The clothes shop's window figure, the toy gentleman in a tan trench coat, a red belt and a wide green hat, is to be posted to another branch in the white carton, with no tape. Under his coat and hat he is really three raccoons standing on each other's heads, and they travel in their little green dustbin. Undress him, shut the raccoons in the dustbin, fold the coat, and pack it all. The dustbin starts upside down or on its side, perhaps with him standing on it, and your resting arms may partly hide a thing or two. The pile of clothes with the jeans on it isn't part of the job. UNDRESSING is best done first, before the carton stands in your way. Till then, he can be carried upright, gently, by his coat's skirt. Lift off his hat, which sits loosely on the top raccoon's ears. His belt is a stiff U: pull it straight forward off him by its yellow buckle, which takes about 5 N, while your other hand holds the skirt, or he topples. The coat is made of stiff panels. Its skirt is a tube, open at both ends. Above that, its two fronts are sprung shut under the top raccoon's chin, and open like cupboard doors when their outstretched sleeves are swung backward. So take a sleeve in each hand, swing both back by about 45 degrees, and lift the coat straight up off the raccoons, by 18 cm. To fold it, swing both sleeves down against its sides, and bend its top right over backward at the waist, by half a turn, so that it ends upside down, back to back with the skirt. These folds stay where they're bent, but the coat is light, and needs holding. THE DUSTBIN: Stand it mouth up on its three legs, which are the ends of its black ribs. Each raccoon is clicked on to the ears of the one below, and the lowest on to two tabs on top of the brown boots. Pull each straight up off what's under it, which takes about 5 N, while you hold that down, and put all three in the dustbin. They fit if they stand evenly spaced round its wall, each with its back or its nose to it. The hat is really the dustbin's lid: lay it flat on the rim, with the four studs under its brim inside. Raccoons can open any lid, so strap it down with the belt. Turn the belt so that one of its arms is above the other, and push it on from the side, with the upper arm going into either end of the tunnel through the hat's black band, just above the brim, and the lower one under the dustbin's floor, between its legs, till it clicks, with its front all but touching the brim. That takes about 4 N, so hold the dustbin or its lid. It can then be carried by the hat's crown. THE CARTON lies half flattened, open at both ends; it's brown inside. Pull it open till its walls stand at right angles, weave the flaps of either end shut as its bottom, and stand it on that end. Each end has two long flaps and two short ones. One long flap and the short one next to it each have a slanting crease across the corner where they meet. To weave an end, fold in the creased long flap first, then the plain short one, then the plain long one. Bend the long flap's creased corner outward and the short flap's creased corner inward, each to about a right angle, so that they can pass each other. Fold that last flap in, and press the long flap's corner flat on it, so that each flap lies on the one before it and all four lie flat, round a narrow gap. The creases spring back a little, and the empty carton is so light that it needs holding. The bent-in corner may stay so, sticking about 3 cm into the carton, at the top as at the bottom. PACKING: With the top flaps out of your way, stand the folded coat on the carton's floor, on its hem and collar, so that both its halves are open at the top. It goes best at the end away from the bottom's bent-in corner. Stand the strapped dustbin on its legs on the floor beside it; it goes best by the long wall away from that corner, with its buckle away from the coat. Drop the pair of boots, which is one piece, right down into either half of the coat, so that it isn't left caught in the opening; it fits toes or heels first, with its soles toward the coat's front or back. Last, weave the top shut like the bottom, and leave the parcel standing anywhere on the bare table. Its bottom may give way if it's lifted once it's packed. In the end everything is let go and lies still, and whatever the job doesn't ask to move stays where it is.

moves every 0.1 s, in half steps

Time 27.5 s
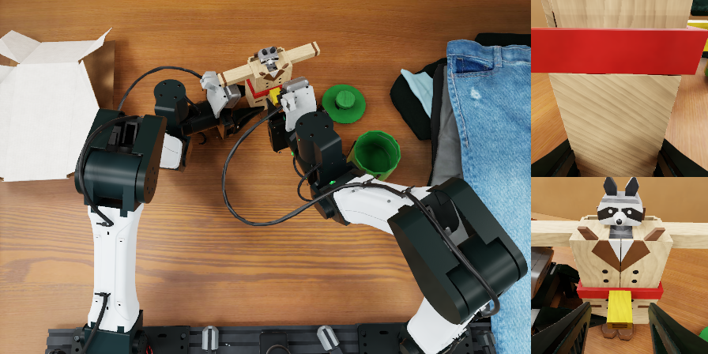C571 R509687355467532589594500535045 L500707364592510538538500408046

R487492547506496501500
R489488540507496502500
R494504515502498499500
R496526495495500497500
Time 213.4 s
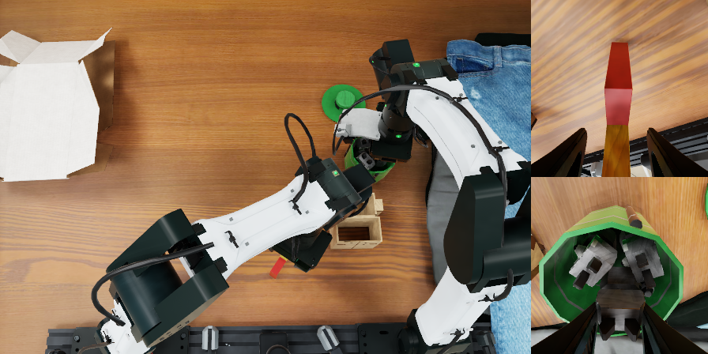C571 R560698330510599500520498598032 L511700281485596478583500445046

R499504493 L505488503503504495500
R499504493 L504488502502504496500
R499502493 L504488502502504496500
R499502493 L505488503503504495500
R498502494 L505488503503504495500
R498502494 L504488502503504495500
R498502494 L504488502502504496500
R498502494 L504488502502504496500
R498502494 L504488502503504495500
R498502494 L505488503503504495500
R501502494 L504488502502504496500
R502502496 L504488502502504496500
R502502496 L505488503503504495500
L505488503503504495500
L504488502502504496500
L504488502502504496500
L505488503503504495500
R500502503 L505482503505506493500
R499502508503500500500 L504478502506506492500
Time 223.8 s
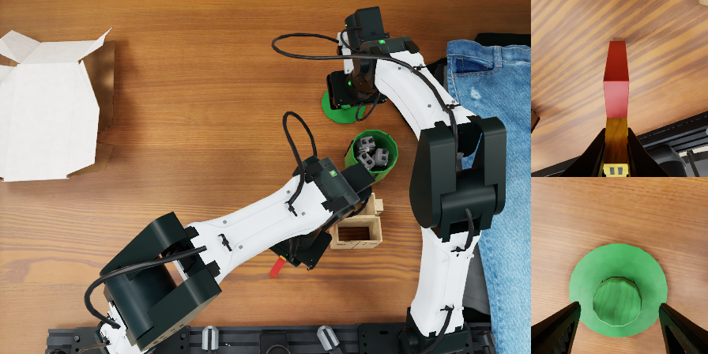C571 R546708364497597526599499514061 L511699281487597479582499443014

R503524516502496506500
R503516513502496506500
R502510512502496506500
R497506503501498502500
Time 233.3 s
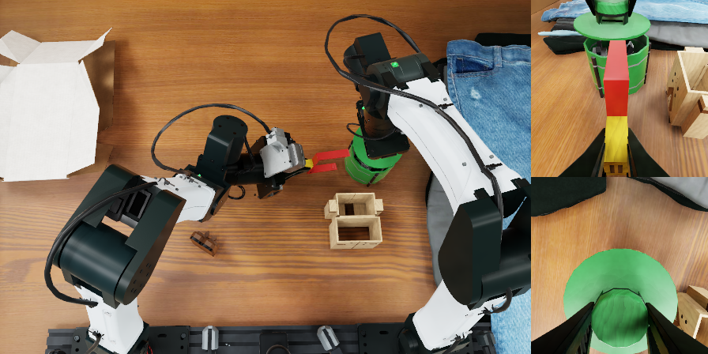C571 R556689331525596509516505401038 L524699324591536518518504402014

R507538496492500499500 L519492520502492499500
R509536498492500499500 L501502510498494501500
R507534496492500499500 L484514500494496502500
R499530493490498498500 L483514498494498502500
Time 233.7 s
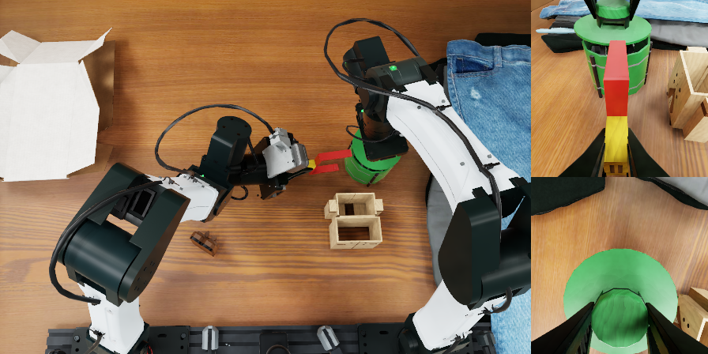C571 R556690331525596509516505401038 L524700324591537518519503402014

R493528488487496497500 L488514495
R494526490489496496500 L490508501
R496526493490498498500 L491506502
R496526493490498498500 L490506503
R498526494490498498500 L490506503
R498526494490498498500 L490506503
R498526494490498498500 L490506503
R498526494490498498500 L490506503
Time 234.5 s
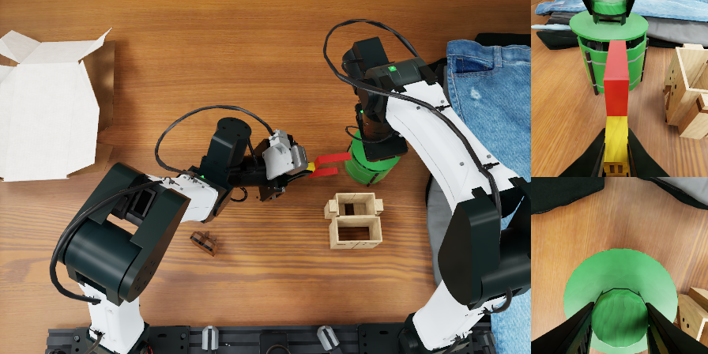C571 R556691331525596509516505401038 L524701323591538517518501402014

R498526494490498498500 L490506503
R498520494492498499500 L493504504
R498512494 L494504502
R499504496
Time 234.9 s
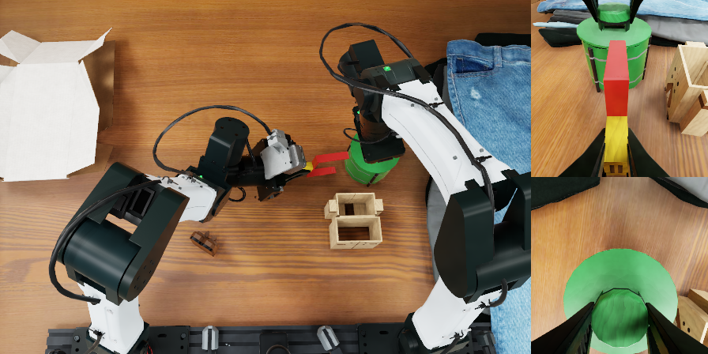C571 R556693330526596506517502401038 L523701323591538518519501402014

R499504496
R499504496
R497504497
R499502498
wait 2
L513478510507500499500
R497502500 L525458521513500497500
R497502503 L532450526516500500500
R497502505501500502500 L538444530518500503500
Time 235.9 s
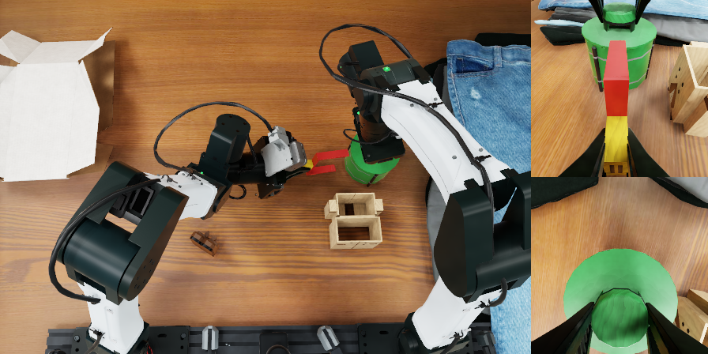C571 R556694330526596506517501401038 L524701325590540518519500402014

R497502505 L536464525512500505500
R497502505 L535476520511502504500
R497502505 L534476519510500499500
R497504505 L533478517509498498500
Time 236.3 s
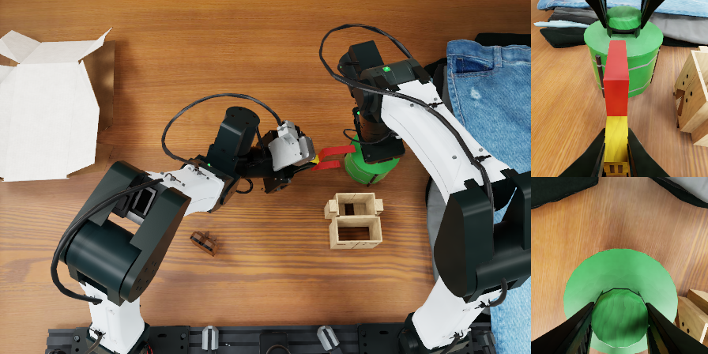C571 R556694330526596506517501401038 L526700326589542517519502402014

R498502501 L529484513506498498500
R499502496497498500500 L526482512506498498500
R499504496 L511494504502500499500
L495508494497502500500
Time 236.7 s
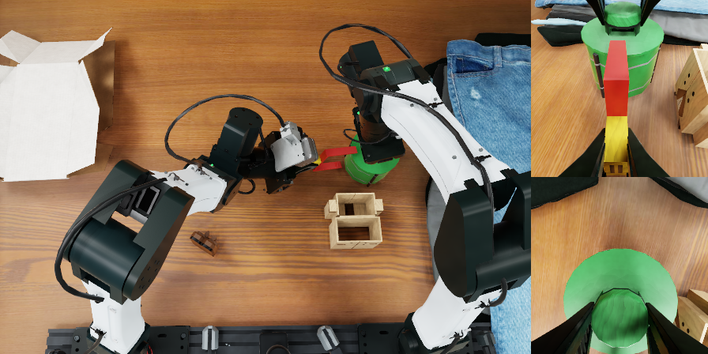C571 R556694330526596506517501401038 L527701326589543517519501402014

L495506494
L501504492
L502500496
hold
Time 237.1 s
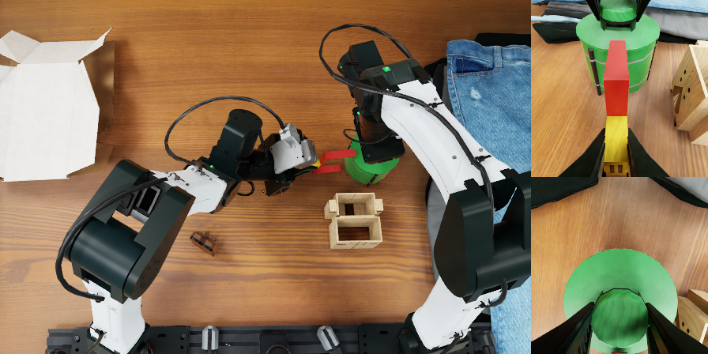C571 R556694330526596506517501401038 L527702325589543516518500402014

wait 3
L503496500502500499500
R496504498 L503494503503500497500
R495506497498500504500 L504496505
R492508496497500505500 L505498506
R491510495496502508500 L502500506
R486512493495502509500 L504498507503500497500
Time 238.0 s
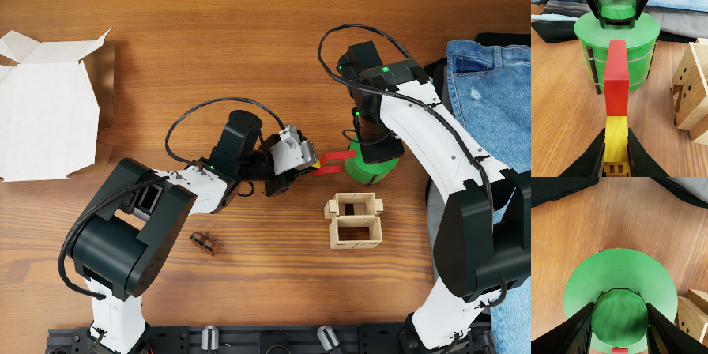C571 R555694330526596506517501402038 L527703325589543516517500401014

R486512493495502509500 L504498505502500496500
R488512495496502508500 L504500502499498493500
R496510495495502504500 L512502498499500490500
R502508496497502500500 L516506494497500487500
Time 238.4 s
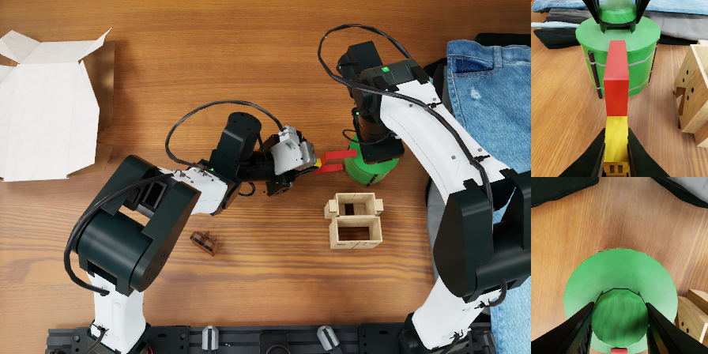C571 R555694330526596506517501402038 L528703326591538517517503401014

R500508497 L524508488496502485500
R499508496 L530508480493504485500
R499508496 L536494493496504485500
R499508496 L545480504500504484500
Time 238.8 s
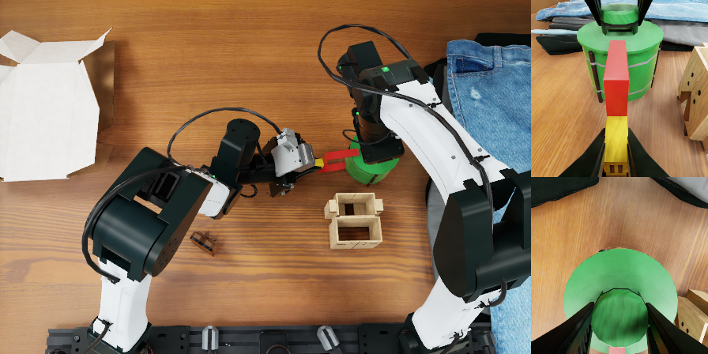C571 R555694330526596506517501402038 L529704326593532518518503402014

R499508496 L548478507502504483500
R499508496 L549476509504504483500
R497508497 L546476511504500486500
R497508497 L543476517504496489500
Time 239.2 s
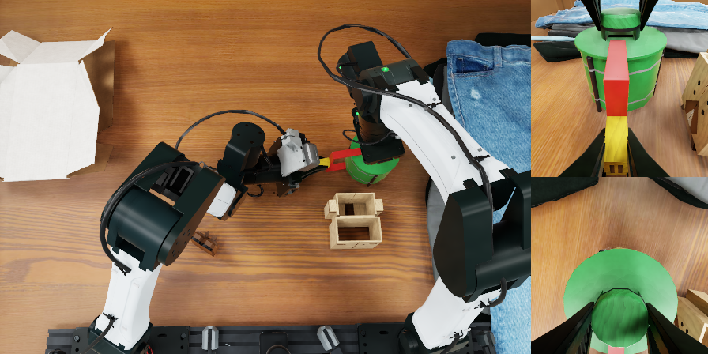C571 R556694330526596506517501402038 L533705327595527517517503402014

R497508497 L543476517502496493500
R497508497 L543478514501496494500
R496508495 L543478514502496496500
R493510495497500505500 L543478514
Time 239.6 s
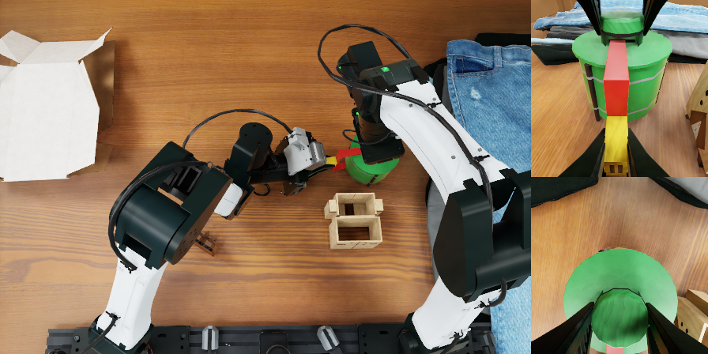C571 R556694330526596506517501402038 L537706328595526518518502402014

R488512495496500508500 L543478514
R481512493495500512500 L543478511
R480514491495500512500 L543478511503498495500
R478514492493500514500 L543478511
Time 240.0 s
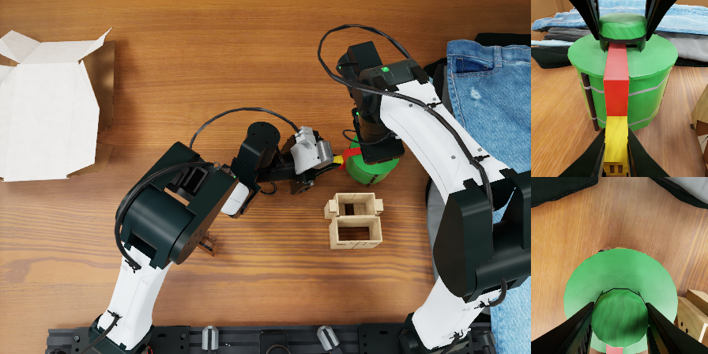C571 R556694330526596505517501402038 L540706329595526518518502402014

R477516491493498514500 L540476511
R472516492494498515500 L539476509
R472516492493498516500 L539474509
R471516490493498516500 L542474509
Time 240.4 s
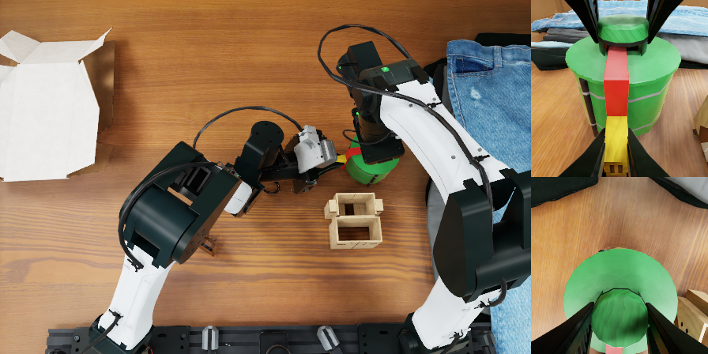C571 R556694330526596505517501402038 L541706329595526517518501402014

R478516490493498511500 L540472508
R485514489494500508500 L540472508503498495500
R484514490494500508500 L540472508503498495500
R482514491494500508500 L538472508503498495500
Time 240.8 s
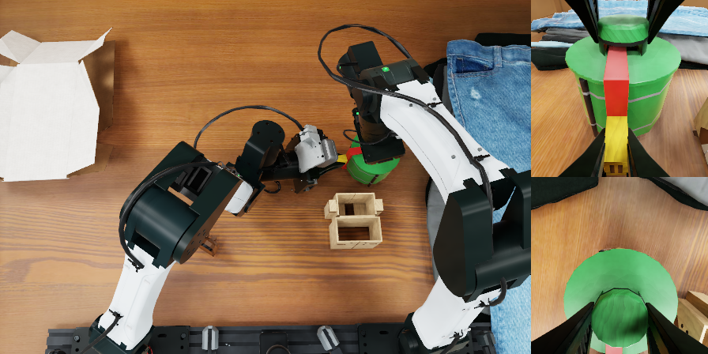C571 R556694330527596506517501402038 L541706329595526517517501402014

R487500500501500510500 L522474505503498495500
R489486509505502509500 L505476503505498496500
R498472517509504508500 L501470502506498495500
R506458526515506508500 L499466498506500495500
R507456528516506507500 L500468497506500495500
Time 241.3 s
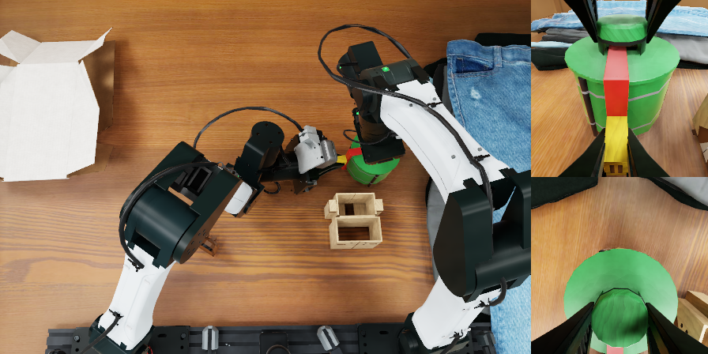C571 R556694330527596505517501402038 L541706329595526517517501402014

R505456527515504506500 L500468497506500495500
R499478514508502504500 L501484494502500499500
R493498501500498500500 L499502493496500501500
R494498502 L499500496
R498496504 L499498496
R498496504 L501498494
R498496504 L499500496
R498496504 L499500496
R498496504 L499498496
R498496504 L499498496
R498496504 L501498494
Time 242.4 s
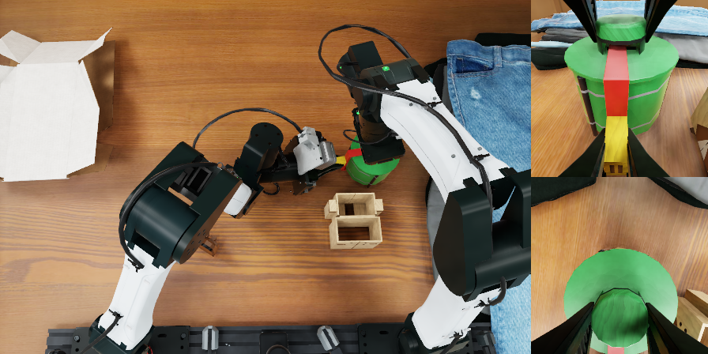C571 R556694330526596504517500401038 L541706328595526517517501402014

R498496504 L501498494
R500496503 L501498494
R500496503 L501498494
R500496503 L501500494
R500496503 L501498494
R492498499502500506500 L509492492502502499500
R483502498501500510500 L518484490503504497500
R479504497499500511500 L529474491506506495500
R478506495497498513500 L537462495511508491500
R473508496497498515500 L540460495511508491500
R469510494496498517500 L542458494512510490500
R465512493497496518500 L542458494512510490500
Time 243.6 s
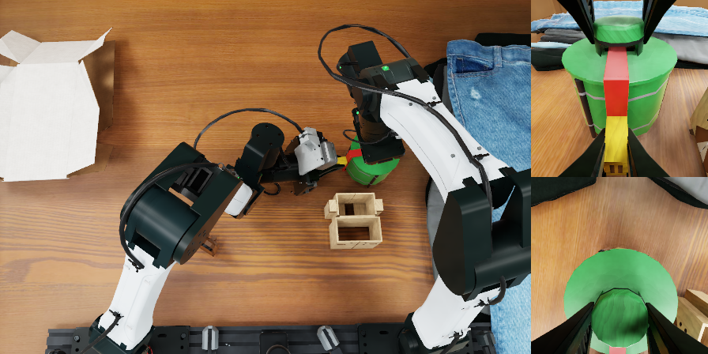C571 R556694330526596504517500401038 L541706328595525517517501401014

R461514494495496519500 L543458493514510488500
R462514492495496519500 L545458491514510488500
R460514492494496521500 L545456491514510488500
R468514490494496515500 L528474493508508494500
R475512489495498512500 L510492494503504497500
R477508491496498511500 L510490494
R479506494496500511500 L512488495
R490490503503502510500 L508482501503500497500
R500476513511504509500 L505476506503498497500
R504468520514504507500 L500476513503494497500
R508460525515506506500 L497474515504492499500
R506458526517504504500 L499476511504492499500
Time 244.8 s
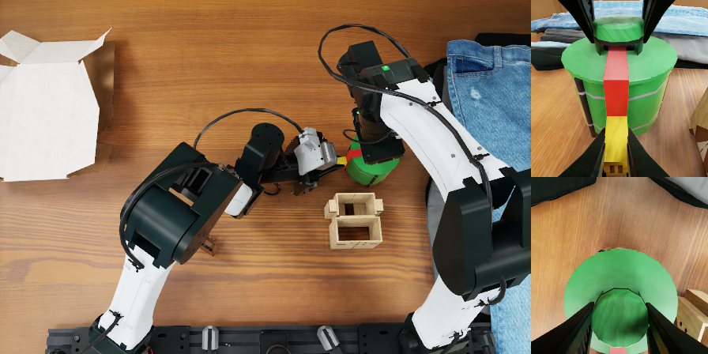C571 R556694330526597504517500401038 L541706328595526517517501401014

R506456529518504506500 L497476513504492499500
R502480512510502502500 L500492503500498500500
R496502498502498499500 L501504494497502500500
R497502497 L501504494
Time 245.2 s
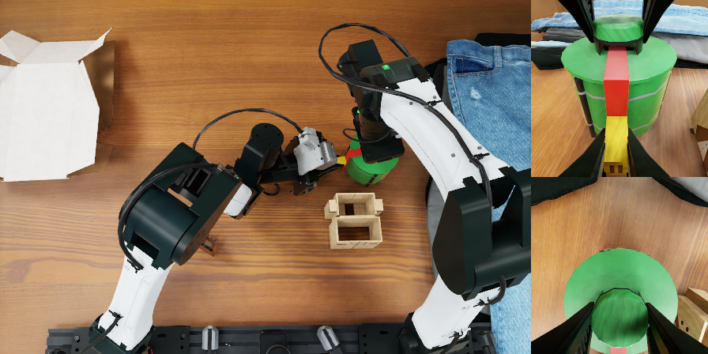C571 R555694330525597504517500401038 L541706328595526518518501402014

L502502496
R503498497
R502498496
R502498496 L502502496
R503498497 L502502496
R503498497
R503498497
R503498497
R503498497
R502498496
R502498496
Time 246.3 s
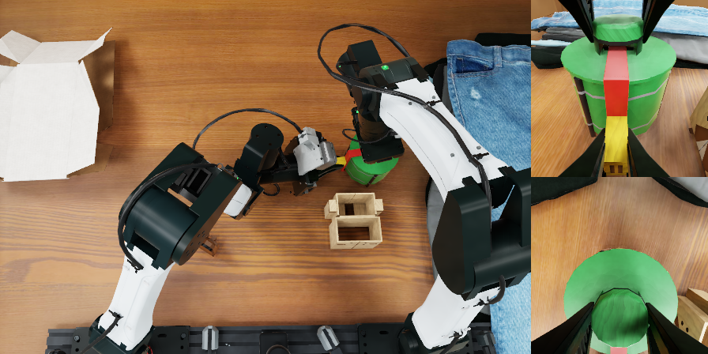C571 R555694330526597504517500401038 L541706328595526518518501402014

R502498496
R502498496 L502502499500502500527
R502498496 L502502499500502500527
R502498496 L501500502500500500515
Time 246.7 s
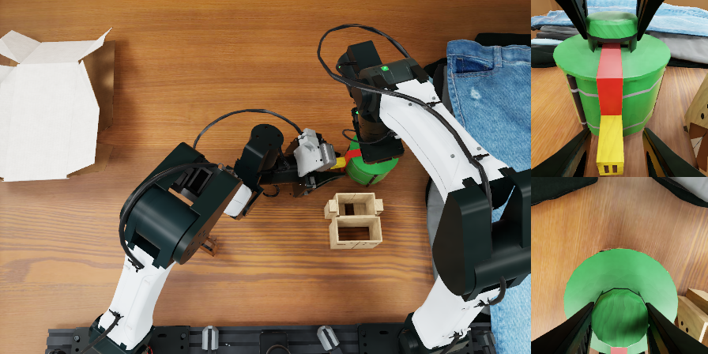C571 R555694330526597505517500402038 L541706327595526515516499401040

R503498497 L501496507
L499496508
L501496510
L499482511506496501500
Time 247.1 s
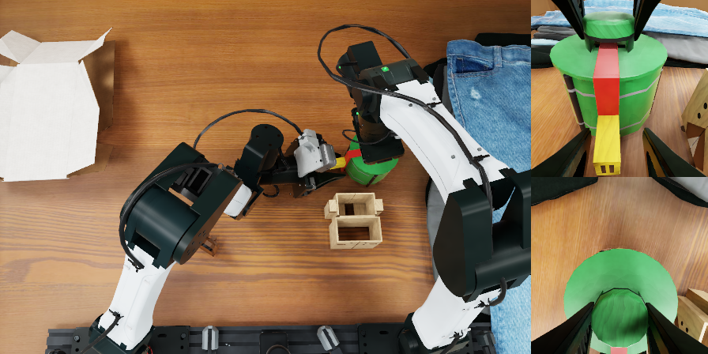C571 R555694330526597505517501402038 L541706326596526514515499401040

L497466513509496498500
L478452511509494498500
L461436509510494497500
R499488508503500500500 L428414508512488495500
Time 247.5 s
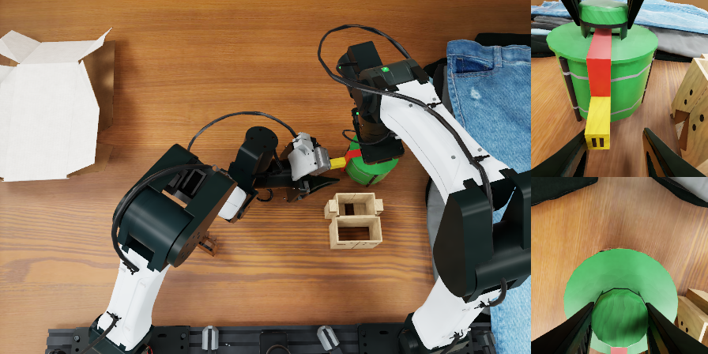C571 R555694330526597505517501402038 L538707324595528513515495401040

R497478515507500502500 L406400506515482496500
R497452521511500504500 L375406500513460500500
R496426524517500504500 L358416499510440502500
R486408524518500506500 L341432494504424505500
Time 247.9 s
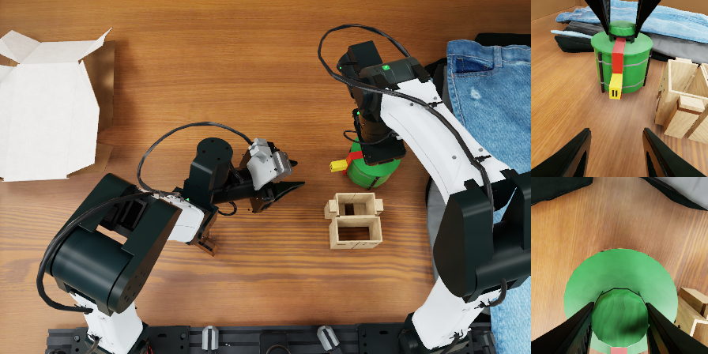C571 R556692329526596503517499402038 L516696318591530529532495405040

R478396529521500506500 L331440498502416506500
R445416525515496508500 L324446496499410506496
R417444522511494509500 L319448492498410507495
R386464517509492511500 L316446492499408506500
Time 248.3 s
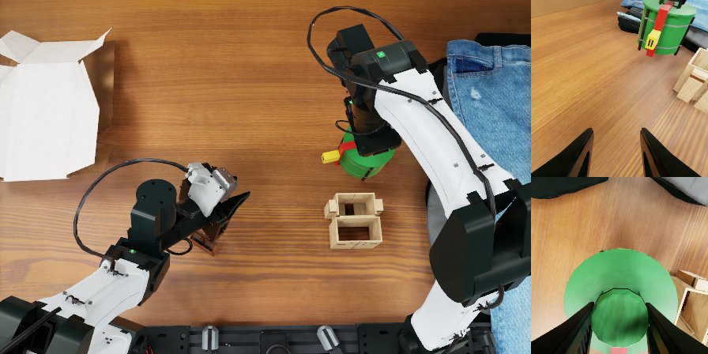C571 R548682330525597507522502402038 L489692311571539559567491426036

R371480511505492512500 L315438491505410506500
R369486503503492510500 L313418492514412507500
R374482499503492510500 L314398489520414509500
R381480482505490509500 L320402481517420511500
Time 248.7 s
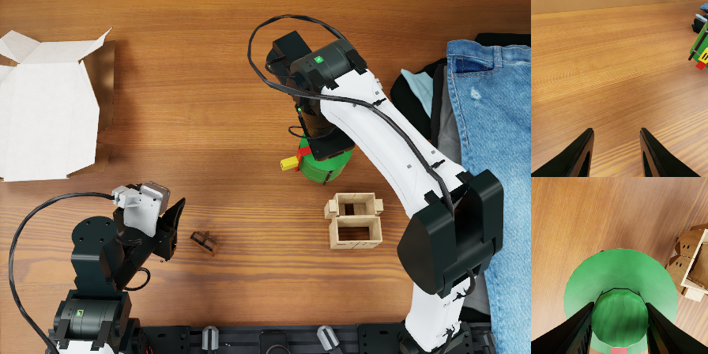C571 R528682327522597508531500405038 L459686305537544582593491463035

R386482470505486509500 L328400472515426511500
R400484448505484509500 L328418466506430513495
R409486435505482509500 L333430460499434514495
R432490419504482507500 L336434457497438515500
